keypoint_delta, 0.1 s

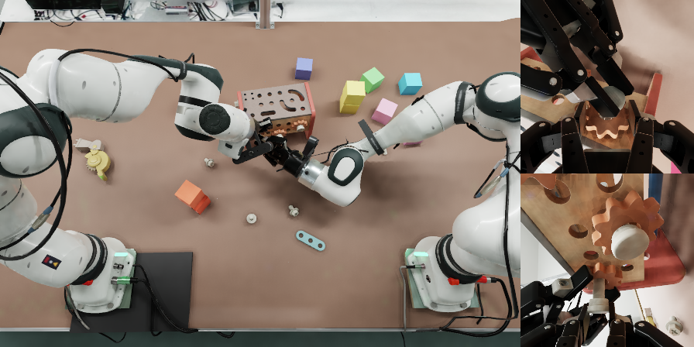R -6 916 454, -83 -3 56, -17 97 -19, 25. L -8 922 488, 28 88 37, -90 38 -23, 51. Camera 1040, 0 94 35, 100 0 0

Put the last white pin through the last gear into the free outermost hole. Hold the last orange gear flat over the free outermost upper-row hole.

R497501501495524495504476505 L500500500537484508464514490
